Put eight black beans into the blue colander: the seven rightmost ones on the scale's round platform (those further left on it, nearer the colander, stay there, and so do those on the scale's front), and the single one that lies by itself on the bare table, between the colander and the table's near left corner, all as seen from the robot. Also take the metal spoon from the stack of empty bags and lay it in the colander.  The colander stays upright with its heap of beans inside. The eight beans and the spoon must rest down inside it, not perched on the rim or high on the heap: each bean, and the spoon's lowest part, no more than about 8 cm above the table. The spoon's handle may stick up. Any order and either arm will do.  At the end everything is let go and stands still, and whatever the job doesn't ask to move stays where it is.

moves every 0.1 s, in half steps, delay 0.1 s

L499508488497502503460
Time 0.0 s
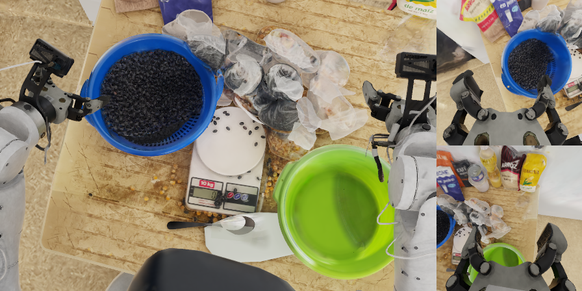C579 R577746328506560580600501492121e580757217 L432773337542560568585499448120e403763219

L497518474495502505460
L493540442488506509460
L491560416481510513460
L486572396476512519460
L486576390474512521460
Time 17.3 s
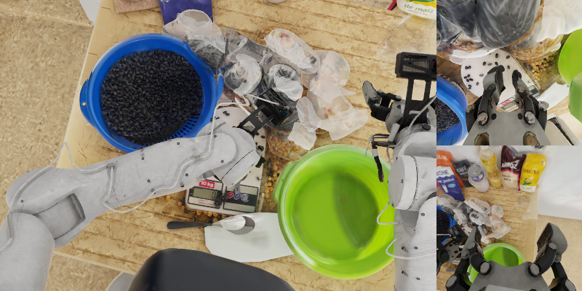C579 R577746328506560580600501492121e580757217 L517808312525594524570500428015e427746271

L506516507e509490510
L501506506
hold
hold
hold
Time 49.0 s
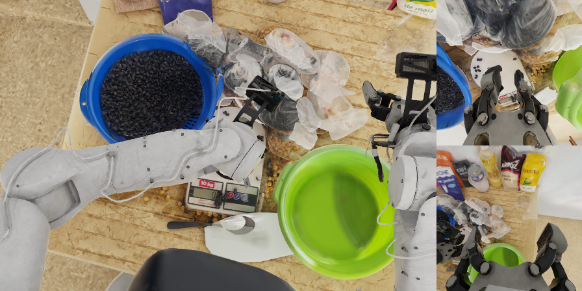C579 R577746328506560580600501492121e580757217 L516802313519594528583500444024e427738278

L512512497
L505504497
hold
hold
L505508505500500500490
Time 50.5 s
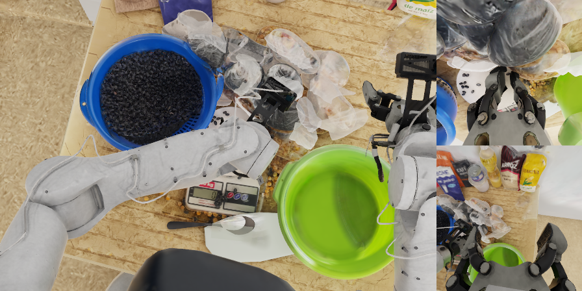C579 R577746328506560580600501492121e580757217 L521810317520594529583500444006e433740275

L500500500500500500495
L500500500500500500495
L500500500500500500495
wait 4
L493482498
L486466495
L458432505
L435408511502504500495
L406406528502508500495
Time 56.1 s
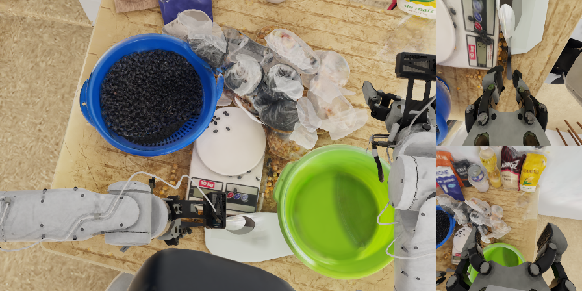C579 R577746328506560580600501492121e580757217 L483807270535594501503500400018e385735263

L530526496
L536534497
L531534498
L520532499
L510522499
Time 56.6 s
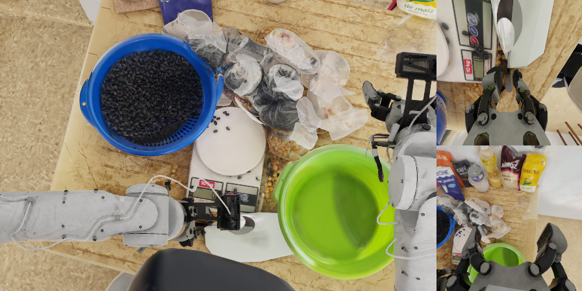C579 R577746328506560580600501492121e580757217 L490815270535594501503500400018e391739264

L506514499
L502506500500500500482
L500502498500500500482
L500500498500500500491
L500500498500500500492
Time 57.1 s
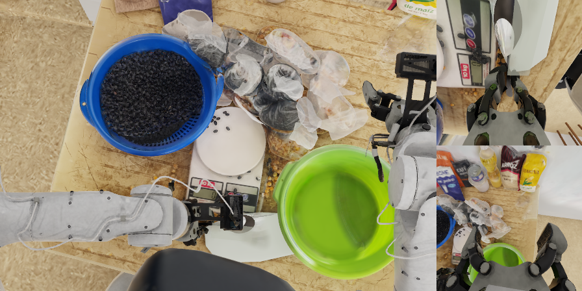C579 R577746328506560580600501492121e580757217 L491816270535594501503500400008e392740264

L500500498500500500492
L500500498500500500492
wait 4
L500484502
L500468502
L495428522500500502492
L488400540
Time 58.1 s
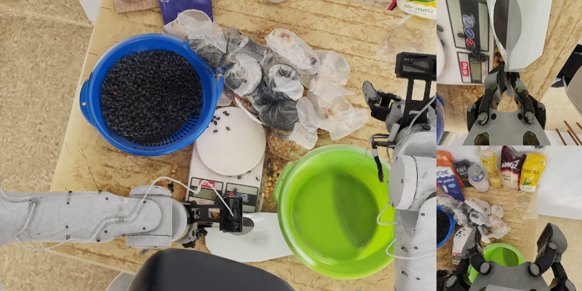C579 R577746328506560580600501492121e580757217 L489811269533595499502498400008e391738265

L475394579503498505492
L457406600503498512492
L452414620505498513492
L449420623505498513492
L444438630504498516492
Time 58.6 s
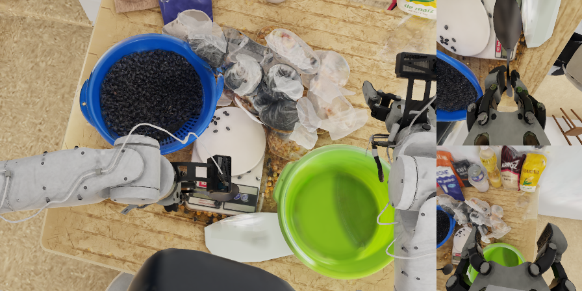C579 R577746328506560580600501492121e580757217 L479789290523597498502498400008e389727272

L442456635504498516492e505436534
L440478635504496516492e508440533
L434492637504496516492
L438520621502496516492
L447542608500498515492
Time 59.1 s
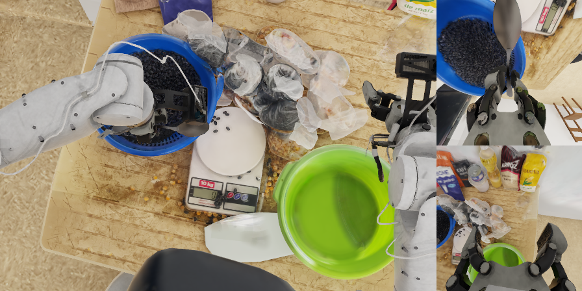C579 R577746328506560580600501492121e580757217 L463786321509600500503500400008e392717279

L462564578499498513492e541494525
L472572559501496510492e540496521
L482564534500500508492
L492556517
L501540504
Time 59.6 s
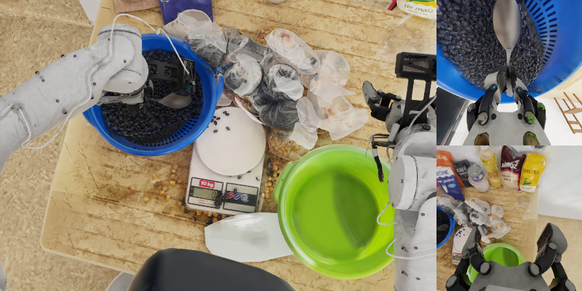C579 R577746328506560580600501492121e580757217 L457801334502600500504500400008e399717283

L500528500
L502510501e503492503
Le501490504
L500496502
L501496504
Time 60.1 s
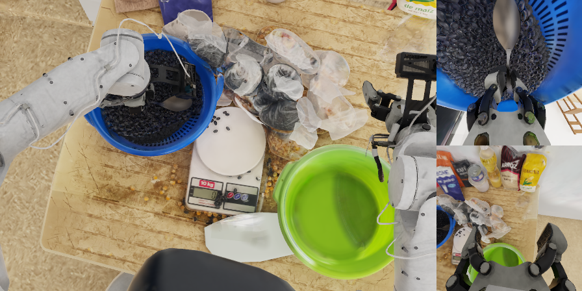C579 R577746328506560580600501492121e580757217 L457805334502600500504500400008e401718283

L501498504
L501498504
hold
hold
L502498500500500500522
L502498500500500500522
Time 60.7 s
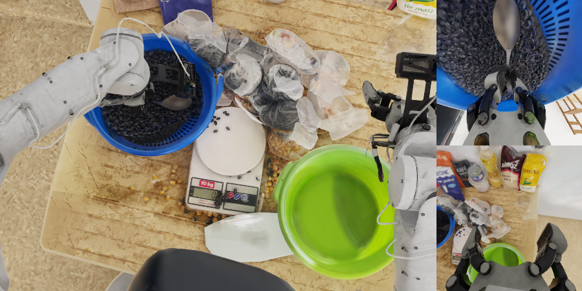C579 R577746328506560580600501492121e580757217 L456805334502600500504500400011e401718283

L500500500500500500518
hold
hold
hold
hold
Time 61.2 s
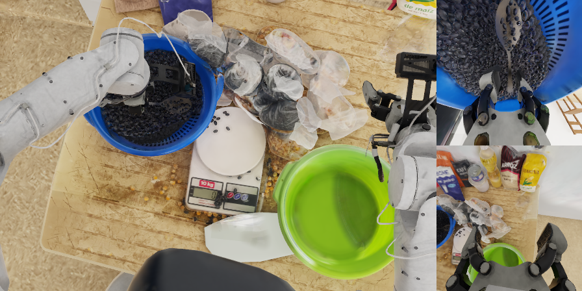C579 R577746328506560580600501492121e580757217 L456805334502600500504500400029e398717282

L502482500500496494500
L502464500501494489500
L488420503505486478500
L480386501507480469500
L442382498510478465500
L414396487509478463500
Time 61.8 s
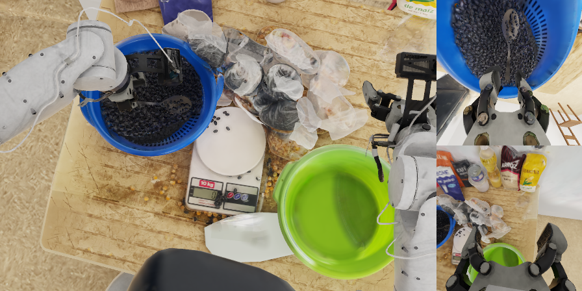C579 R577746328506560580600501492121e580757217 L450783333526596506519501402029e383710273

L401426484507480471500
L413444483504484476500
L445466485502488483500
L461478493502492491500
L486490493
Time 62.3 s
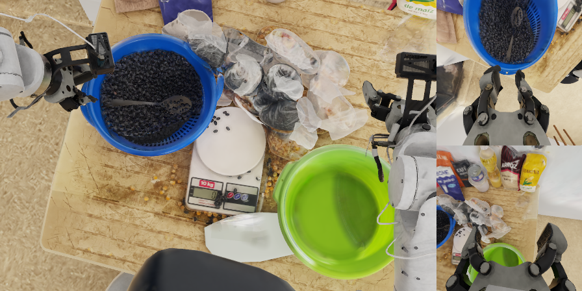C579 R577746328506560580600501492121e580757217 L435772330540591512529500404029e367702259

L491496498
hold
hold
hold
hold
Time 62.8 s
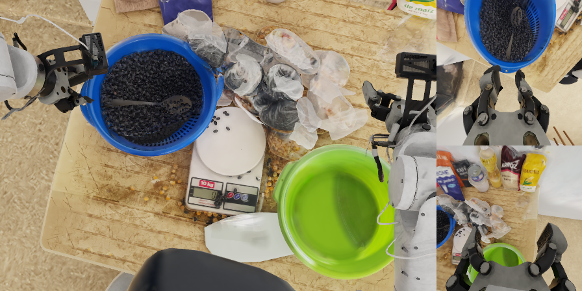C579 R577746328506560580600501492121e580757217 L434772330541591512529500404029e366701257

hold
hold
hold
hold
hold
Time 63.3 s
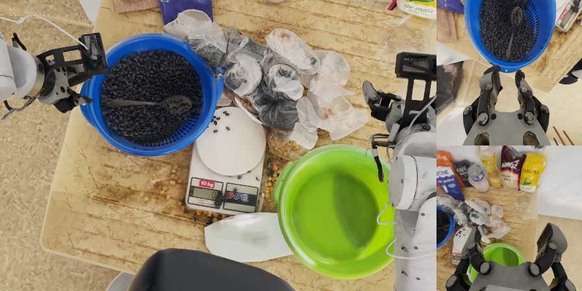C579 R577746328506560580600501492121e580757217 L434772330541591512529500404029e365701257

hold
hold
hold
hold
hold
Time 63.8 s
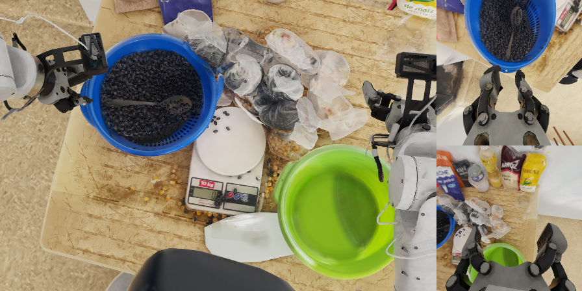C579 R577746328506560580600501492121e580757217 L434772330541591512529500404029e365701257

done
